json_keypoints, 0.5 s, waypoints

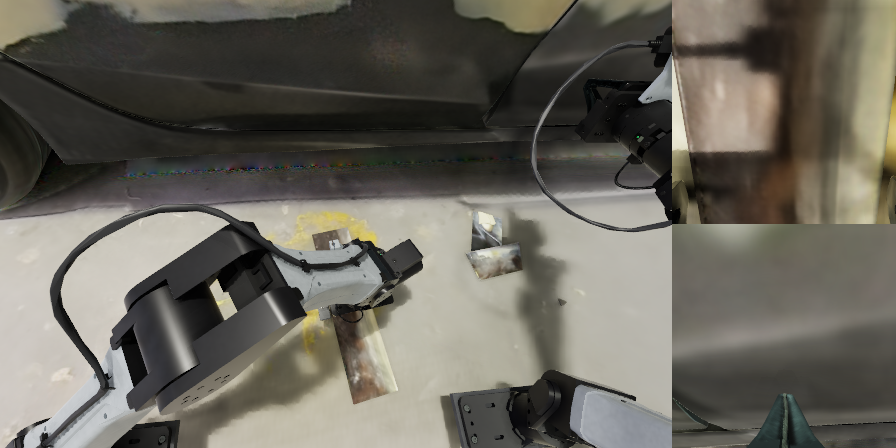R 403 -405 392, 97 -2 -23, -3 -100 -1, 0. L 230 -73 14, 16 4 -99, 17 -99 -1, 98. Camera 57 2 670, 47 -8 -88, -8 -100 5
{"right": {"points": [286.4, -402.5, 419.5, 403.4, -395.1, 392.1, 402.9, -415.1, 391.9]}, "left": {"points": [210.5, -78.0, 132.7, 239.4, -131.6, 13.6, 219.8, -15.1, 15.0]}}

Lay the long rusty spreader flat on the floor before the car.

{"right": {"points": [254.5, -402.7, 411.2, 371.1, -393.0, 382.8, 371.0, -413.0, 382.5]}, "left": {"points": [209.8, -78.5, 123.9, 237.8, -125.3, 4.9, 221.1, -22.4, 6.3]}}
